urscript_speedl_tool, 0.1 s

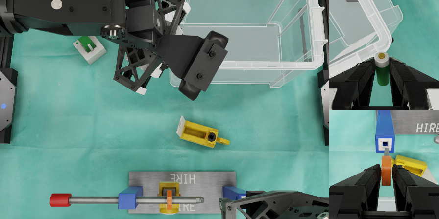R 147 459 -70, -2 100 0, -100 -2 0, 9. L -2 466 186, 27 95 13, -48 25 -84, 13. Camera 687, -1 98 19, 100 1 0

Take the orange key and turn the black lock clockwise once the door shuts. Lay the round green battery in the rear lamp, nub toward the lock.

speedl(in_tool([0.000, 0.000, 0.000, 0.00, 0.00, 0.00]), a=5) # right
rq_move(255) # right
speedl(in_tool([0.202, 0.100, 0.112, -0.27, -0.04, -0.48]), a=5) # left
rq_move(255) # left
